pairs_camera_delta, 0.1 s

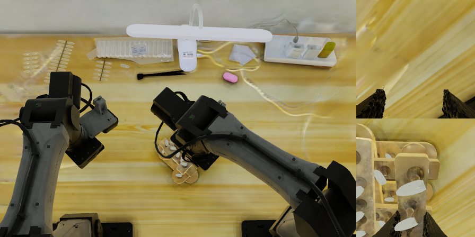R 42 80 874, 2 31 95, 73 65 -22, 21. L -216 70 874, 0 31 95, 72 66 -21, 54. Camera 967, 0 -30 -96

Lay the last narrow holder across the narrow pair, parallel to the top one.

R: position x=-1 y=+2 z=+11 rotation rx=+0.6 ry=-0.4 rz=+0.7 grip=-11 | L: position x=+0 y=+0 z=+0 rotation rx=+0.1 ry=+0.0 rz=+0.0 grip=+1
